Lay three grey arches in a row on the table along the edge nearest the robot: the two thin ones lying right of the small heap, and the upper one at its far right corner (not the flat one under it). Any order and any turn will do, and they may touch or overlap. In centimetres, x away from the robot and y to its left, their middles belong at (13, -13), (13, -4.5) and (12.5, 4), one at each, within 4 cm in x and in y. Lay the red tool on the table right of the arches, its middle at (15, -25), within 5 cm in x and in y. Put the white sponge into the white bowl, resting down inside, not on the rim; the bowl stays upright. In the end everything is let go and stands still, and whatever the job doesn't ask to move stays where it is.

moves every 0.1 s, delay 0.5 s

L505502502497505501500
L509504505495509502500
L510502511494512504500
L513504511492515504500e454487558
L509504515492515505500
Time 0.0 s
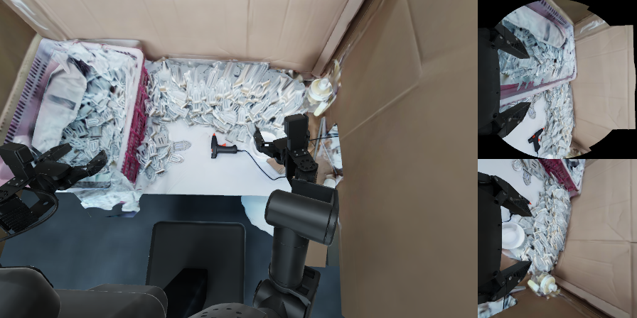C575 R532649316484558580598498520108e527640194 L389650299515558580598501481108e359639182

L510506514491515505500
L514506512491516505494e464469554
L513506512491516505494e469465551
L513506511491516505493
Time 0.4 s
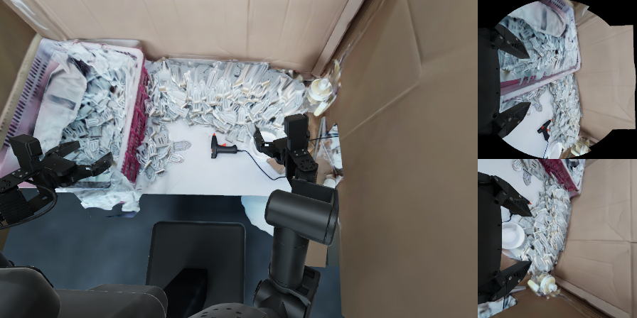C575 R532649316484558580598498520108e527640194 L395652300525565571594501466108e354639195

L514506511491516505500
L513506511492516505500e490465545
L511507511492516505500e493463542
L511508510491516505500
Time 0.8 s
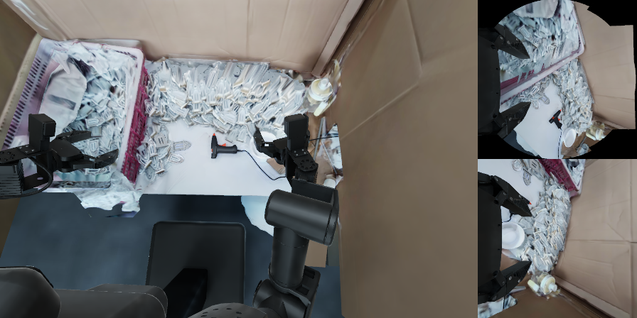C575 R532649316484558580598498520108e527640194 L400655303534574557585501448108e338630214

L511508510491516505500
L511509510492516505495
L509510509492516505495e507461535
L511516510492516507495e517466537
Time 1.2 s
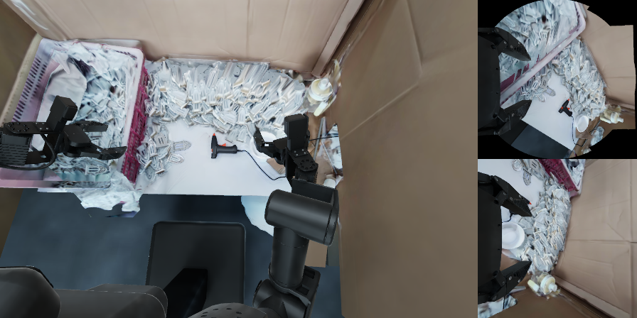C575 R532649316484558580598498520108e527640194 L407658307541584535569496427101e333615235

L510521515492514510500
L513527513492513510500
L511529513494511510500
L500500500500500500500
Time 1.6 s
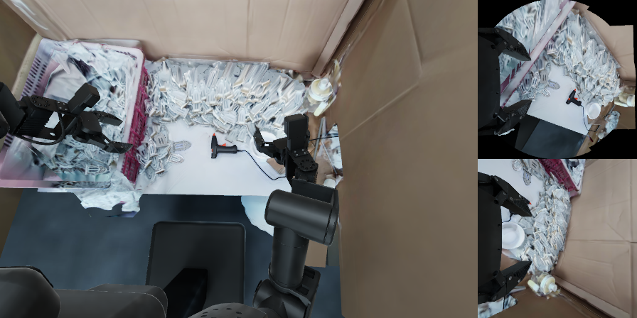C575 R532649316484558580598498520108e527640194 L413662310543589513550489414099e334603250

L500500500500500500500
L491497512
L503506504
hold
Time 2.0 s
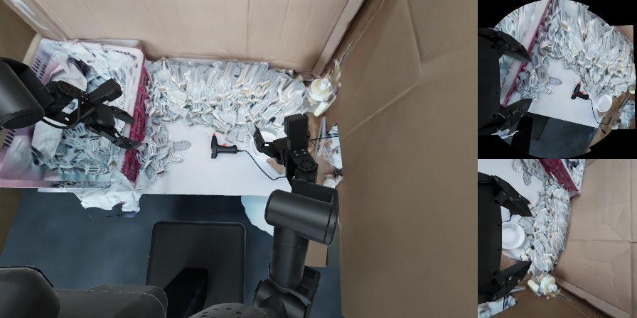C575 R532649316484558580598498520108e527640194 L416666312538593500538485409096e340595260

hold
hold
hold
L506502502497502504500
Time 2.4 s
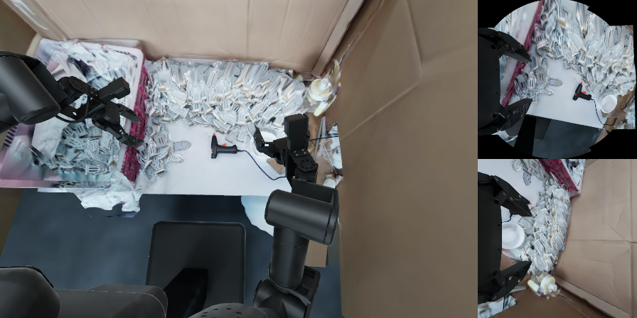C575 R532649316484558580598498520108e527640194 L418669315535594496535483408096e344594264

L512505504495504507500
L515514508494507510500
L510521511494507512500
L506517508496505509500
L501514506498503506500
L499515505498502505500
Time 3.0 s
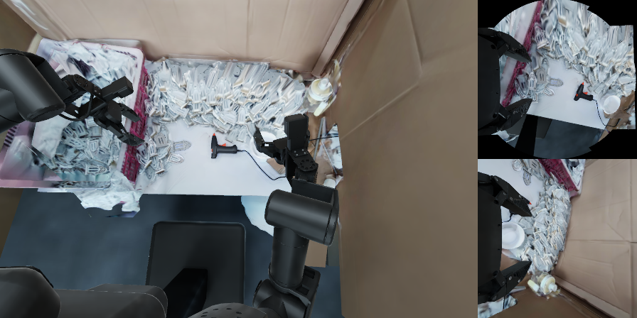C575 R532649316484558580598498520108e527640194 L419670316532594493533482408096e348592266

L500515503498502505500
L500512503499502504500
L499509503499501503500
L499507502499501502500
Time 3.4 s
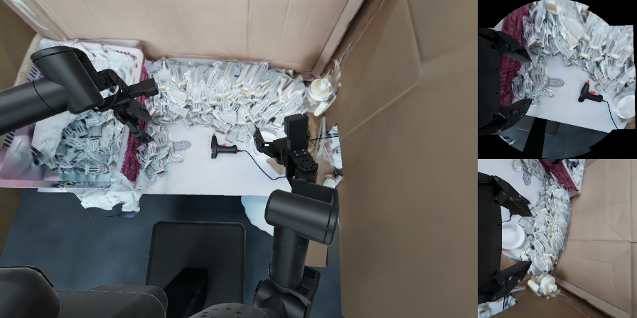C575 R532649316484558580598498520108e527640194 L423676319519597484528479406096e364589274

L500507502499501502500
L500505502
L500505501499501502500
L500505501
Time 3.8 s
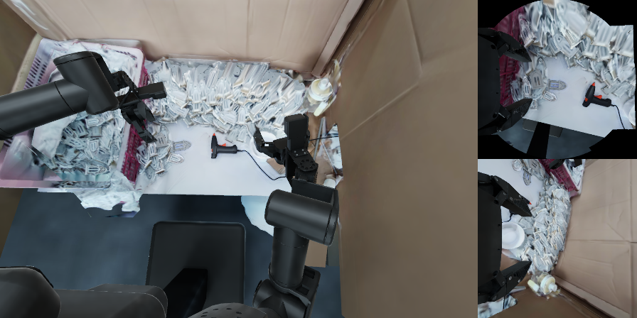C575 R532649316484558580598498520108e527640194 L423681320513597481527479406096e370590276

L501505501
L500504501500501501500
L500503499
hold
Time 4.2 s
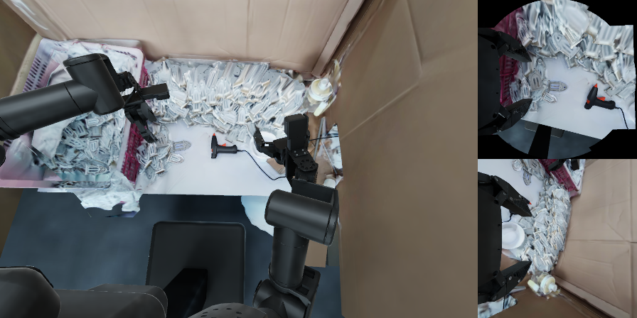C575 R532649316484558580598498520108e527640194 L423684321510597480526478406096e374590276

hold
hold
L499509497500499500500
L499516495
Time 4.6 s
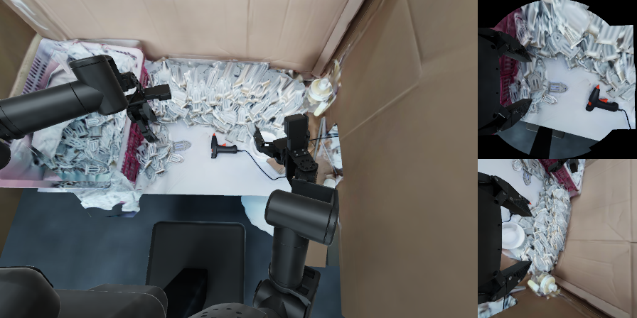C575 R532649316484558580598498520108e527640194 L423685322508598480525478406096e376591277

L500518494499498500500
L500512496
L501509497
L501509498
L501508498500499500500
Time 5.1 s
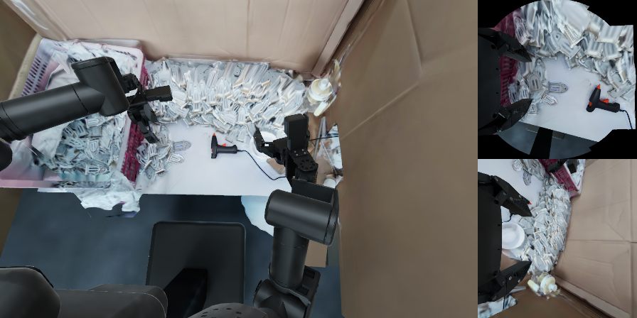C575 R532649316484558580598498520108e527640194 L423687321508598480525478406096e376592276

L501507498
L501504498
L501505498
L501506498500499499500
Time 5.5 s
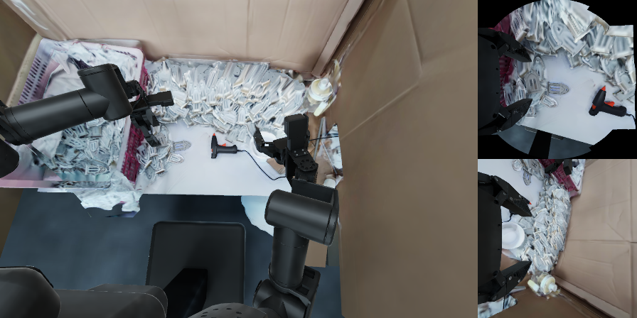C575 R532649316484558580598498520108e527640194 L423692320508598479527478406096e377594276

L501505498
L500503499500499500494
L500502499500499500494
L500502499500500500487
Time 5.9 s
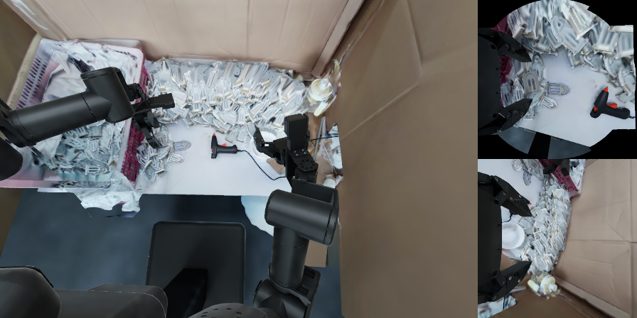C575 R532649316484558580598498520108e527640194 L423694319508598479527478406096e377596275

L500501499500500500487
L501502498499500500487
L501503496499500500487
L502503494499500499487
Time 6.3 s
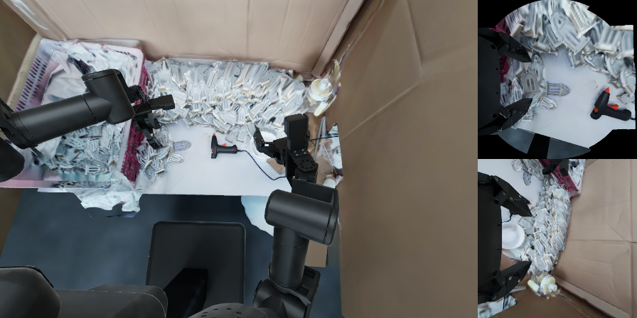C575 R532649316484558580598498520108e527640194 L423696319509598480528478407093e377597275

L502504493498500499487
L502505491497500499487
L501503497499500500487
L500500500500500500487
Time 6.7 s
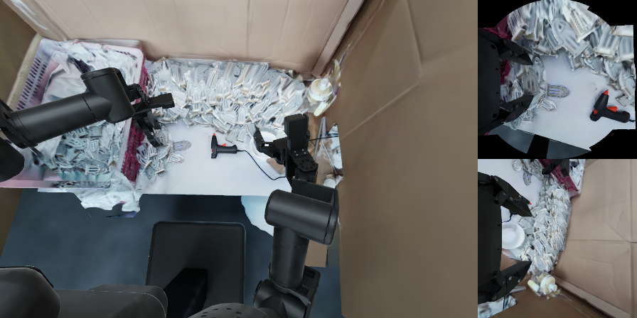C575 R532649316484558580598498520108e527640194 L423695320508598481529479407081e377597275

L500500498500500500487
L501500497499500500487
L501500496498500500487
L501501494498500500487
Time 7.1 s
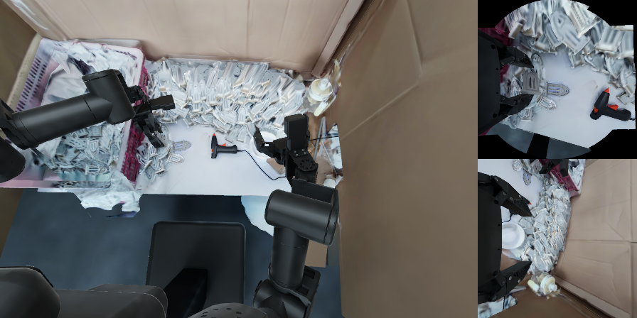C575 R532649316484558580598498520108e527640194 L423696319509597480529478407066e377597275

L502501493498500500487
L502501492497500499487
L502501491497500499487
L503501490496500499487
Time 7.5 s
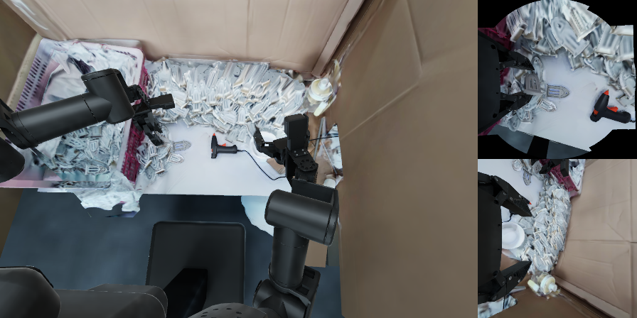C575 R532649316484558580598498520108e527640194 L423696320509598482529480406054e377597275

L503502488496500499487
L504502487496500499487
L504502486496499499487
L504502486495499499487
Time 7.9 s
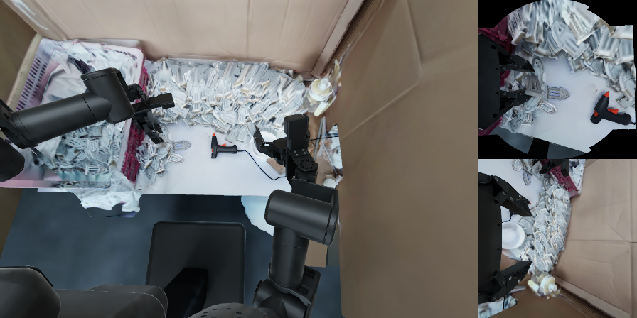C575 R532649316484558580598498520108e527640194 L422696322508598483528481406043e377597275

L505502485495500499487
L505502484494500499487
L506502483494500499487
L506502482494500499487
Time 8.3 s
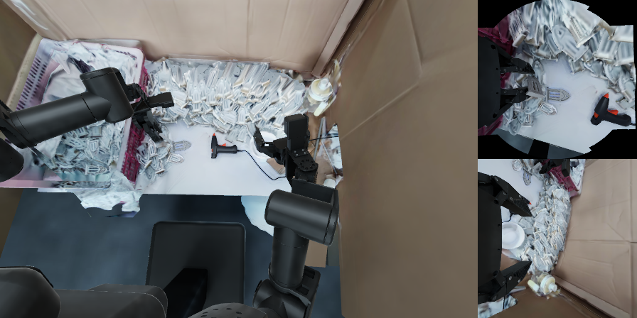C575 R532649316484558580598498520108e527640194 L422696323508598484528483406034e377597275

L506502481494500498487
L507502481494500498487
L507502480493500498488
L507503480493500498489
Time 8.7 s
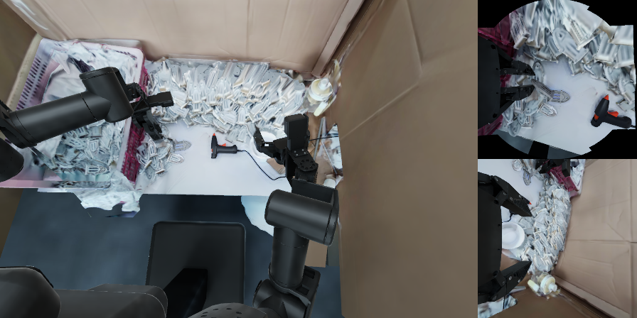C575 R532649316484558580598498520108e527640194 L421696324507599485529484406026e377597275

L508503479493500498489
L508503479493500498490
L508502478493500499490
L508502477493500499491
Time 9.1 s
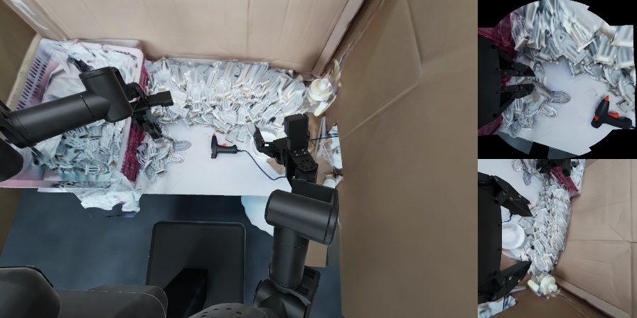C575 R532649316484558580598498520108e527640194 L421696324507599486529485405020e377597275

L508502477493500498492
L509502476492500498493
L509502475492500498493
L509502475492500498494
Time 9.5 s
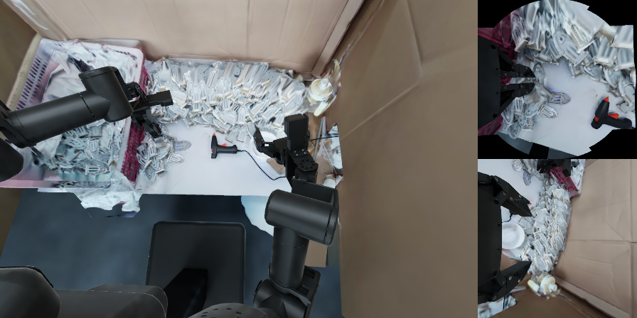C575 R532649316484558580598498520108e527640194 L421696325507599487529485405015e377597275

L509502475492500498494
L509502474492500498495
L509502474492500497495
L500500500500500500495
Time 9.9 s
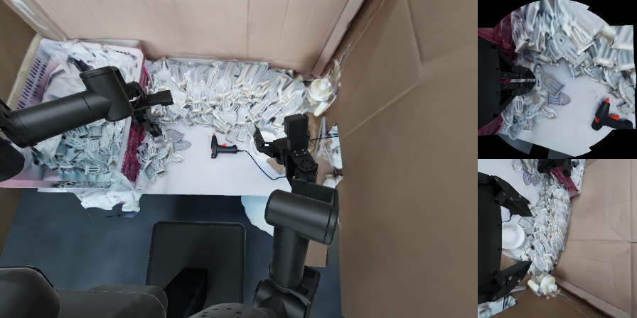C575 R532649316484558580598498520108e527640194 L420696326507599487529486405010e377597275

L500500500500500500504
L501496499
L501496499
L501496498
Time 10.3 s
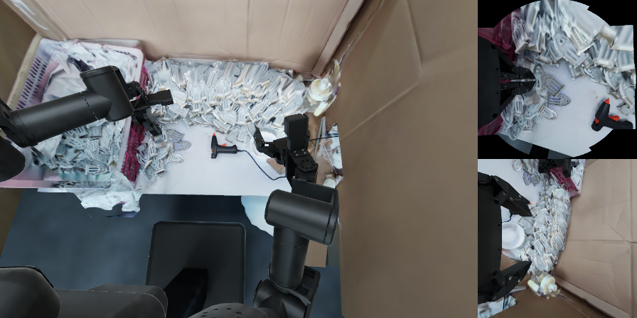C575 R532649316484558580598498520108e527640194 L420696326506599487529486405007e378597275

L501496498
L501496498
L501497499
L501497499
L503486499499499500514
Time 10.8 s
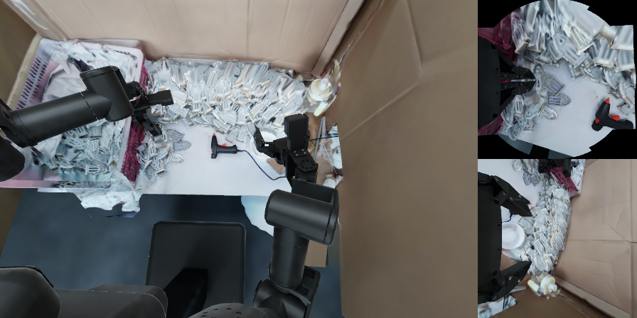C575 R532649316484558580598498520108e527640194 L420696326506599487528486405007e378596275

L505475499499499500513
L509476504501503498516
L509480507501505498509
L509487506501511496511
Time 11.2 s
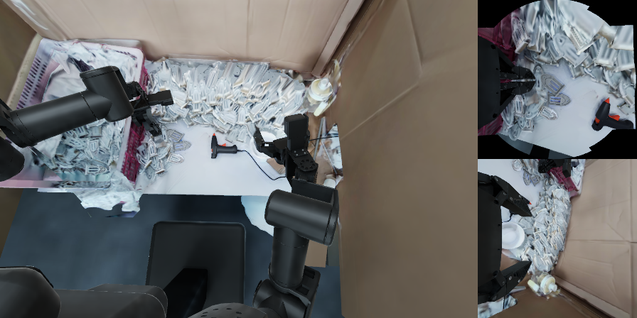C575 R532649316484558580598498520108e527640194 L420696326506599487528486405007e378596275

L509492507501516495507
L507495506501518495510
L508496507501518494507
L509498507501518494510
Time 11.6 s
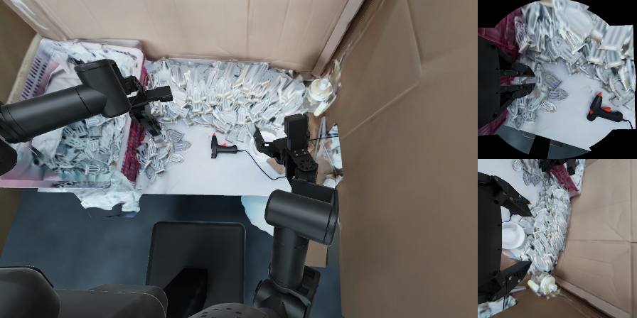C575 R532649316484558580598498520108e527640194 L423689325507599485527483405021e377593276

L509499508501518495508
L506499506501510497505
L505500505501510497508
L506501504501513496506
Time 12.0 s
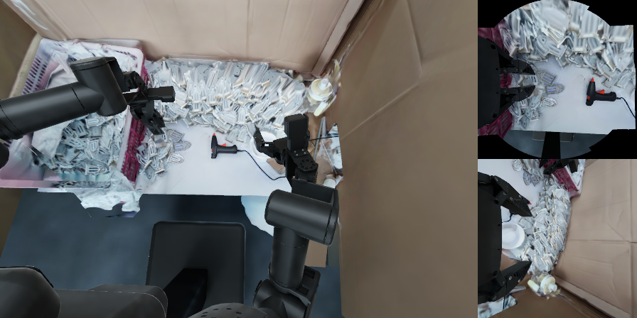C575 R532649316484558580598498520108e527640194 L428686326512598482503482402032e376590277

L505502503500511497505
L504503503500510497506
L505503503501510496505
L503503502501508497500
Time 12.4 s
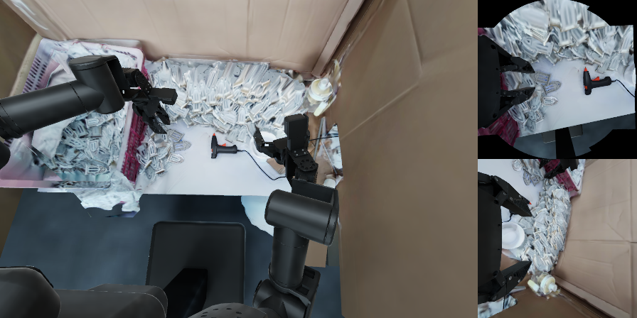C575 R532649316484558580598498520108e527640194 L431686327514597480481483403041e376590277

L502503502500507498500
L502502502500507498500e507509498
L501502502501504499500
L503501501500502498500
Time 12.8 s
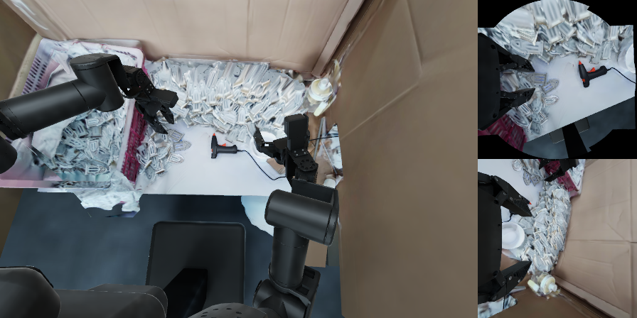C575 R532649316484558580598498520108e527640194 L434686328516596477464484408048e379592276

L502500502
L501500503
L501499502
L500499502
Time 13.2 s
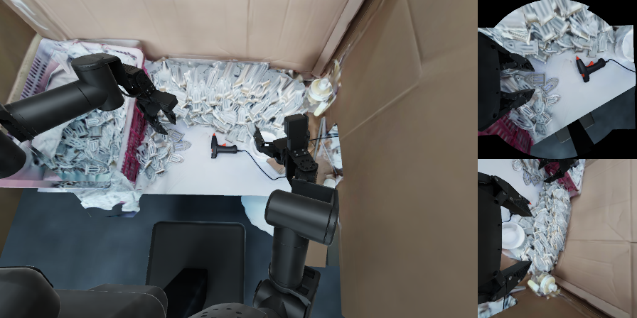C575 R532649316484558580598498520108e527640194 L434687328516596476455485412050e381594276

L500499502
L500499502
hold
hold
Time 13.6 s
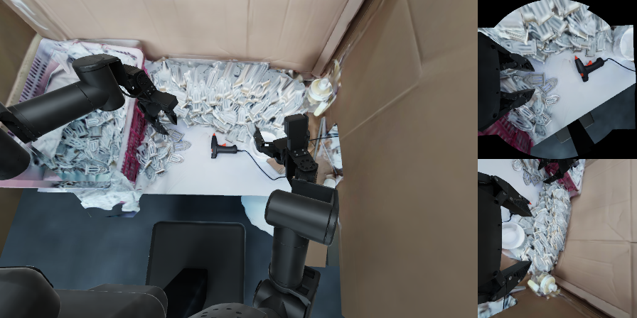C575 R532649316484558580598498520108e527640194 L435688328517595475453485413050e382595276

hold
L501508500501501500500
L502515498
L502518495
L501513497
L501510498
L501509498
L501509497499501501500
L501508498e510507497
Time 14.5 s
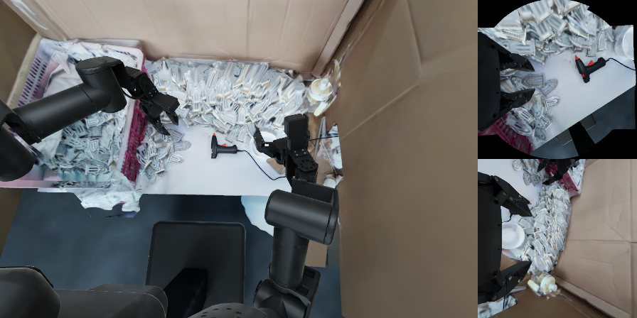C575 R532649316484558580598498520108e527640194 L436691328517596476452487413050e384597275

L501508498
L502507497
L501504498
L501503499500500500460
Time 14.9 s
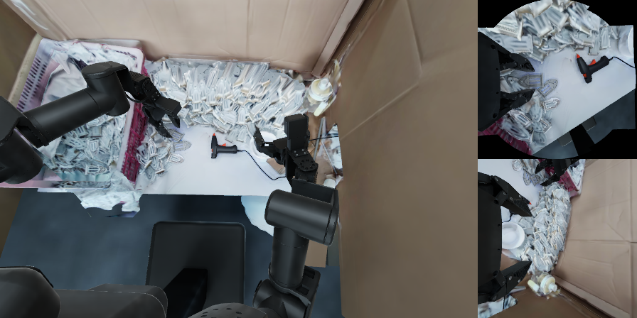C575 R532649316484558580598498520108e527640194 L436695327517596476452487413050e386599274

L500504498500500500460
L501503498500500500460
L500503498499500500468
L498503498499500501487
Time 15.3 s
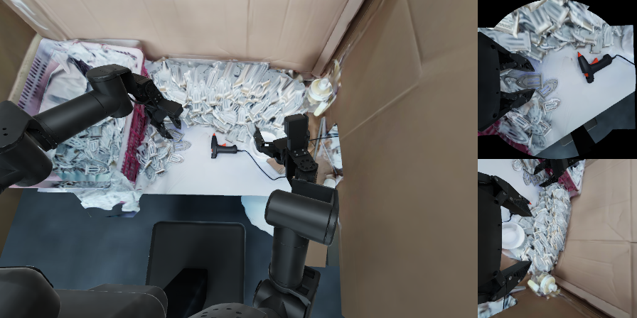C575 R532649316484558580598498520108e527640194 L436697327516596475451486414050e390601273

L499502498
L499502498
L499502498
L499502499
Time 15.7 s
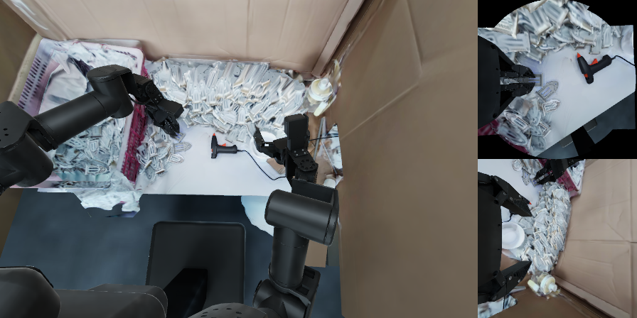C575 R532649316484558580598498520108e527640194 L437698327517596476451486414007e390601273

L499502499
L499502499
L499502499
L499502499
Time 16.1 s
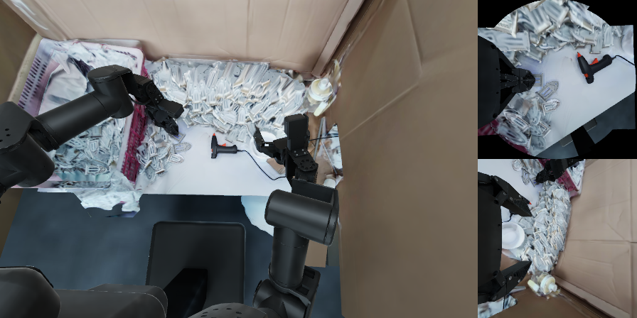C575 R532649316484558580598498520108e527640194 L437698327516595475452486414000e391602273

L499502499
L499502499
L500493499500499498522
L501485498501499497522
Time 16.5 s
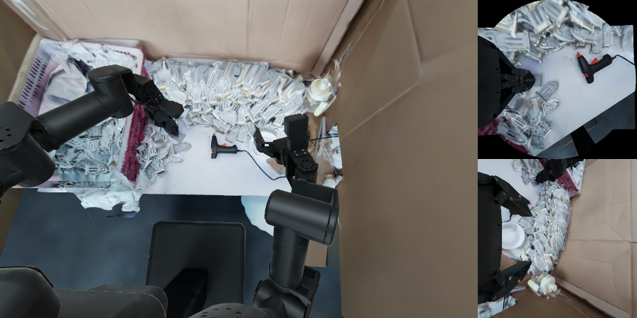C575 R532649316484558580598498520108e527640194 L437698327516595475451486414000e391602273

L503479500503498492540
L507476501505497488540
L503485501503497492530
L503492500501500497516
L504496501501500499505
L502497502
L501497502
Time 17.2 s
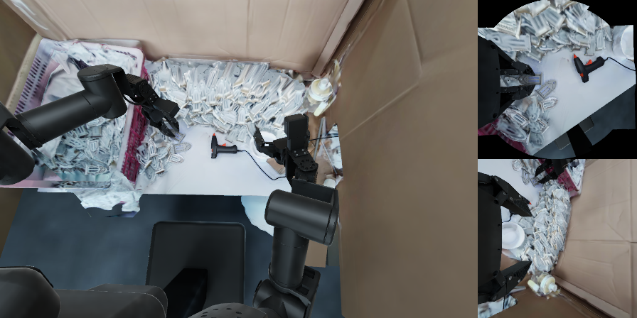C575 R532649316484558580598498520108e527640194 L437694326522595477452490413025e381600274

L501497502
L501498502
hold
hold
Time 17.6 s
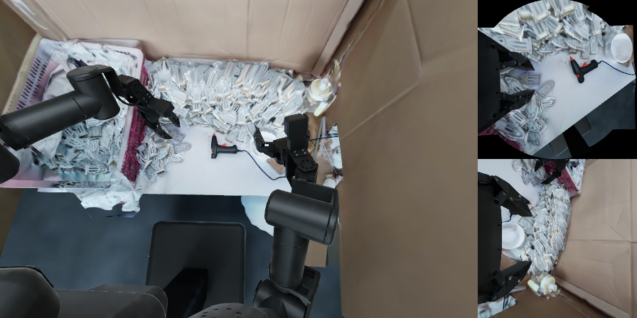C575 R532649316484558580598498520108e527640194 L438691325528594480454495411055e373599274

hold
L506499497500495500500
L511497493500490499500
L516497487501486498500
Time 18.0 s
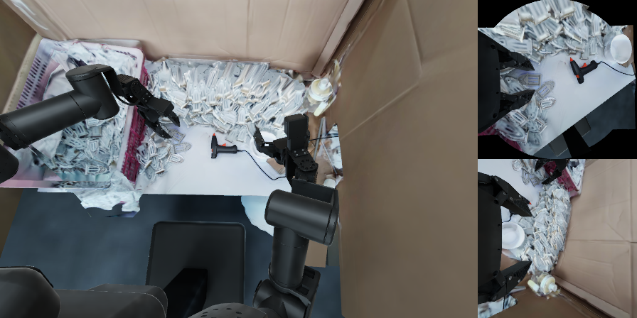C575 R532649316484558580598498520108e527640194 L438690326529594480454496411055e372598273

L517498484501483499500
L517500480500484499496
L515501482501487498500
L510502485500490498500
L508503487500492499500
L506503490500493499500
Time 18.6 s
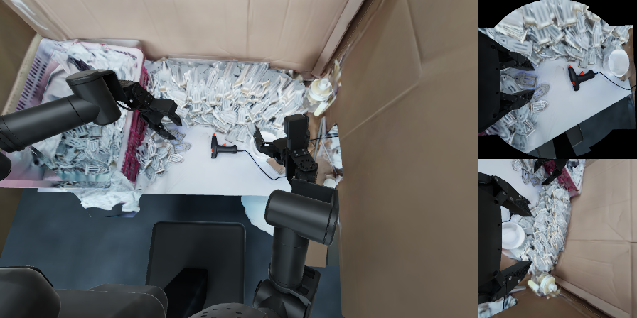C575 R532649316484558580598498520108e527640194 L442690324532594488471498404055e369599273

L505503490500495499500
L503502492500496499500
L503502492500496499500
L503503493500495500500
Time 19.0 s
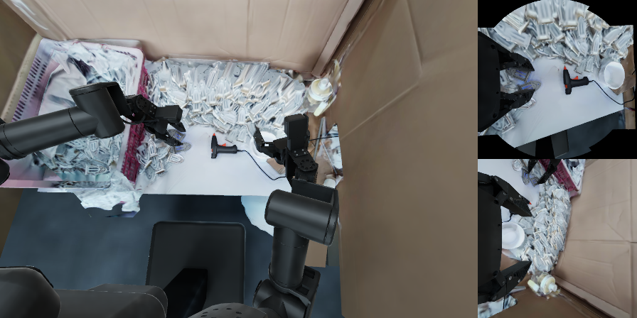C575 R532649316484558580598498520108e527640194 L447690319536593495488499401052e365601271

L502502494499497500500
L503501495499499499500
L502501496500498499500
L501502496
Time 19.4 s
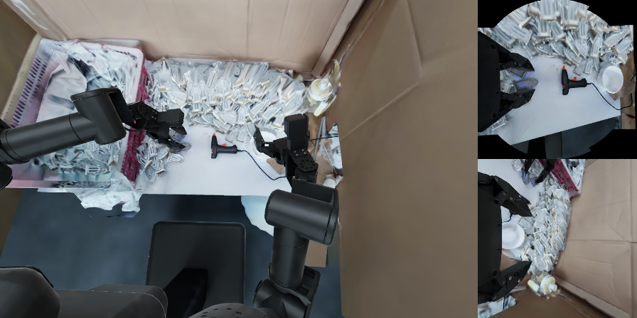C575 R532649316484558580598498520108e527640194 L449690316537593499497500400051e364604269

L501502496
L500501497
L500501498
hold
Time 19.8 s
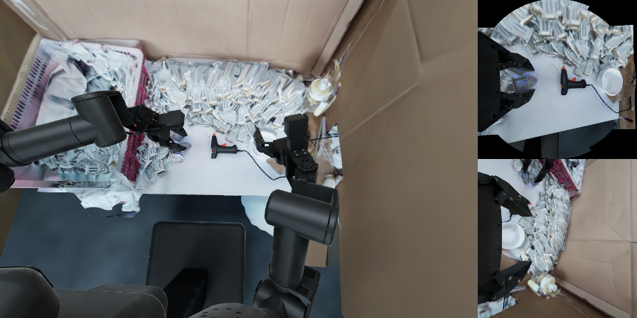C575 R532649316484558580598498520108e527640194 L449691315537593501502500400051e364605268

hold
hold
hold
hold
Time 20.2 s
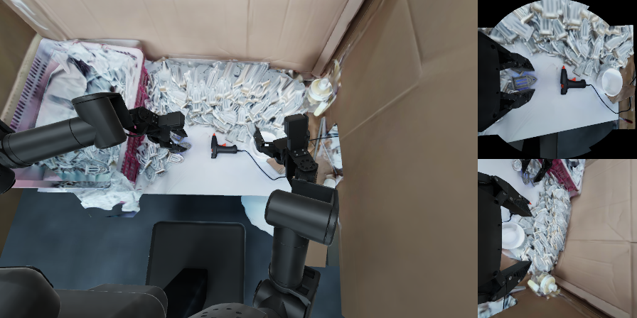C575 R532649316484558580598498520108e527640194 L450691314538593501503501400051e364606268

L500508499
L500514499
L500516499
L500511499
L500508499
L500508500
L501508499
L500506499
